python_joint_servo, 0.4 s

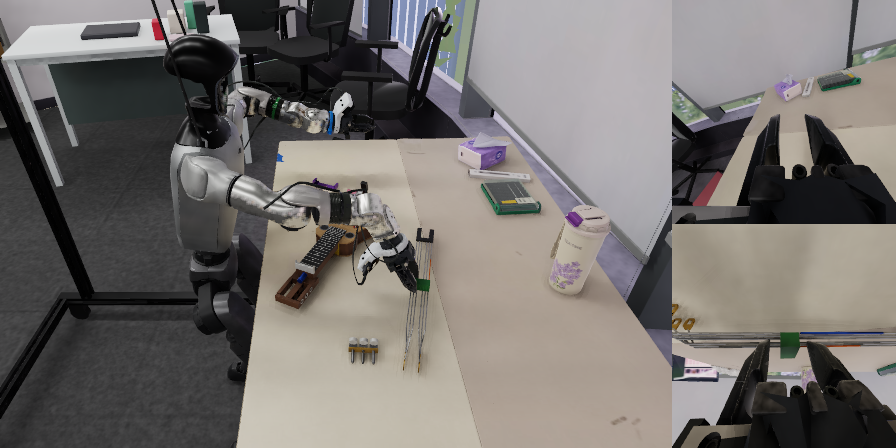R joints -84 -38 70 60 -71 -50 31, 436 -197 53, 48 -15 -87, 22 97 -5, 42. L joints -16 84 -21 -6 -69 1 25, 375 332 178, 97 20 -14, 15 -94 -30, 28. Camera 257 -963 768, 1 81 -59, 100 -2 0
right.servo_j([-1.465, -0.662, 1.218, 1.050, -1.243, -0.876, 0.539])
right.gripper.move(0.042)
left.servo_j([-0.271, 1.460, -0.374, -0.103, -1.209, 0.013, 0.435])
left.gripper.move(0.028)

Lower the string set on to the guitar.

right.servo_j([-1.465, -0.662, 1.221, 1.049, -1.243, -0.875, 0.540])
right.gripper.move(0.005)
